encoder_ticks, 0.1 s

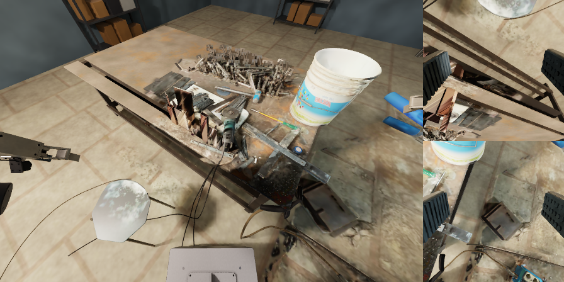R joints 83 58 109 101 91 -52 -111, 582 -585 420, 45 -40 -80, -35 -90 25, 76. L joints -15 60 -53 -113 -75 133 115, 509 458 294, 28 1 -96, -1 100 1, 76. Base. Head 0 56. Camera 300 -2 697, 56 0 -83, 0 -100 0
2996,2709,3290,3194,3080,1458,783,76,1878,2735,1445,760,1195,3556,3351,76,0,0,2048,2048,2684

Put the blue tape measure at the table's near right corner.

2865,2722,3336,3148,2981,1461,897,76,1878,2735,1445,761,1195,3556,3351,76,0,0,2048,2048,2683
